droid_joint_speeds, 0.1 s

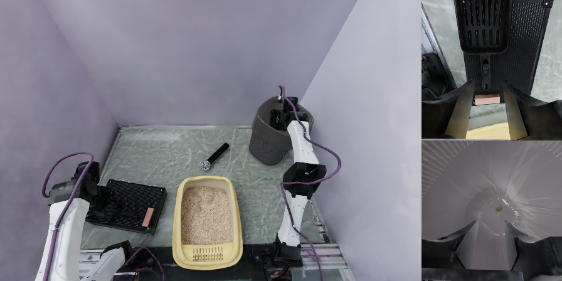R joints -8 133 138 -51 -1 0, 576 -384 200, 69 -7 -72, -12 -99 -2, 43. L joints 16 61 63 -77 -19 -64, 173 379 186, 16 38 -91, 98 -17 10, 45. Camera -50 -2 858, 63 -4 -78, -3 -100 3

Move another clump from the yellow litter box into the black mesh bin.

[0.01, 0.01, 0.00, 0.00, 0.02, -0.02, 0.51, 0.00, 0.00, 0.00, 0.00, 0.00, 0.00, 0.48]
